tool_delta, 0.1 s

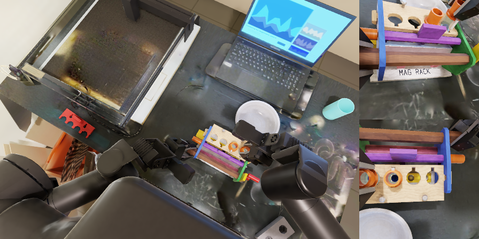R 228 751 105, -21 97 12, 48 0 87, 26. L 37 806 115, 63 76 16, -42 51 -75, 31. Camera 899, 0 96 28, 100 0 0

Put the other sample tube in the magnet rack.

R499500506500500500474 L500500500500500500469
